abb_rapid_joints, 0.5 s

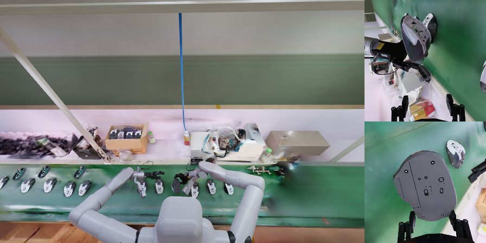R joints 89 33 -113 -94 6 -16 24, 404 43 123, 5 71 -71, 39 64 66, 60. L joints -86 72 110 -91 39 -47 16, 420 179 167, 20 -87 -46, -3 46 -89, 69. Camera -73 -7 1254, 70 2 -71, 1 -100 -2
T_ROB_R: MoveAbsJ [88.6,33.0,-112.7,-93.5,5.6,-15.6,24.2], vmax, fine, tool0;
T_ROB_R: g_MoveTo 59.8;
T_ROB_L: MoveAbsJ [-85.8,72.1,110.5,-91.4,39.2,-47.1,15.5], vmax, fine, tool0;
T_ROB_L: g_MoveTo 69.0;

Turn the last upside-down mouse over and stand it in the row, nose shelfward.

T_ROB_R: MoveAbsJ [66.7,36.7,-103.2,-82.1,-15.6,-29.1,-19.5], vmax, fine, tool0;
T_ROB_R: g_MoveTo 20.6;
T_ROB_L: MoveAbsJ [-68.9,71.8,111.4,-91.5,42.1,-39.0,47.4], vmax, fine, tool0;
T_ROB_L: g_MoveTo 70.0;
